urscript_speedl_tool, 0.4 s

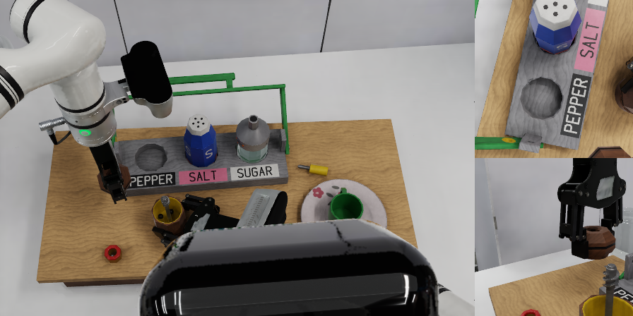R -101 830 367, -86 34 38, 41 0 91, 46. L -180 765 406, 1 100 0, 34 0 -94, 46. Camera 971, 0 87 50, 100 0 0

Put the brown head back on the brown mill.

speedl(in_tool([0.000, 0.000, 0.000, 0.00, 0.00, 0.00]), a=5) # right
rq_move(247) # right
speedl(in_tool([0.132, 0.127, -0.088, 0.00, -0.01, -0.01]), a=5) # left
rq_move(255) # left
